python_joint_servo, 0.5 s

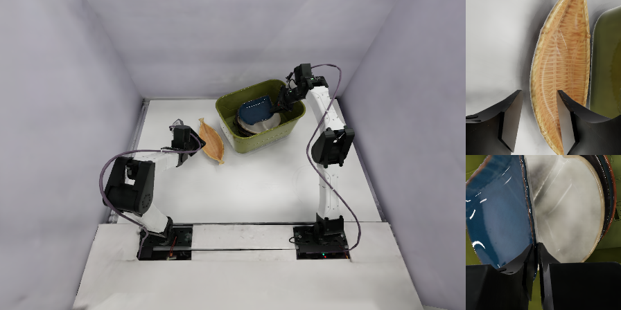R joints 7 140 144 -64 -27 25, 532 -150 156, 38 51 -77, -7 -82 -58, 5. L joints -11 95 46 9 -2 -47, 406 198 56, 75 -12 -65, 35 -77 54, 41. Camera -107 43 854, 49 0 -87, -1 -100 0
right.servo_j([0.120, 2.446, 2.520, -1.110, -0.480, 0.444])
right.gripper.move(0.005)
left.servo_j([-0.197, 1.650, 0.800, 0.155, -0.043, -0.824])
left.gripper.move(0.041)

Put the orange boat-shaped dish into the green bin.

right.servo_j([0.112, 2.408, 2.344, -0.950, -0.451, 0.425])
right.gripper.move(0.000)
left.servo_j([-0.220, 1.719, 0.791, 0.236, -0.071, -0.838])
left.gripper.move(0.033)
